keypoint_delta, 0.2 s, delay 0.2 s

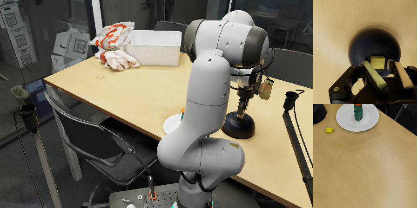R 405 759 984, 0 100 -1, -46 -1 -89, 48. Camera 842, 0 57 82, 100 1 0

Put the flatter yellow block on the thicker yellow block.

R484457513506500492494500510
